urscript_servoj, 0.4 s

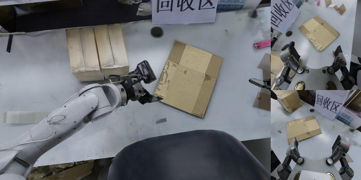R joints -30 13 8 -95 -24 -40 -16, 397 -442 203, 69 58 -43, 64 -77 0, 120. L joints 39 -52 -25 -110 37 -8 -32, 392 -59 180, 30 -81 -50, -94 -34 0, 119. Camera 191 34 969, 22 -3 -97, -12 -99 0
servoj([-0.5243, 0.2308, 0.1370, -1.6625, -0.4167, -0.6918, -0.2789]) # right
rq_move(1) # right
servoj([0.6749, -0.9092, -0.4316, -1.9214, 0.6373, -0.1450, -0.5672]) # left
rq_move(2) # left

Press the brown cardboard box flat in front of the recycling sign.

halt
